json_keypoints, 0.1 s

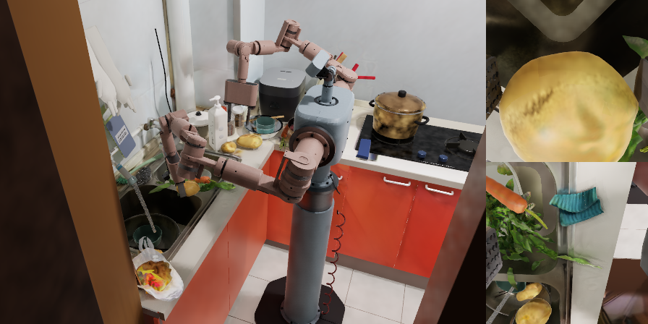R 418 -151 432, 2 21 -98, -100 -3 -3, 82. L 532 222 273, -10 -7 -99, 69 -72 -2, 75. Camera -250 1457 1394, 31 -77 -56, -93 -37 0
{"right": {"points": [416.2, -176.3, 549.3, 469.2, -149.4, 433.3, 367.5, -152.8, 430.7]}, "left": {"points": [543.8, 230.1, 391.8, 565.1, 187.5, 271.9, 499.6, 255.9, 273.4]}}

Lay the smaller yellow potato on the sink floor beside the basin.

{"right": {"points": [416.4, -179.4, 551.3, 469.3, -152.7, 435.2, 367.4, -156.0, 432.8]}, "left": {"points": [543.6, 239.8, 323.6, 554.2, 208.2, 203.9, 509.3, 254.7, 205.1]}}
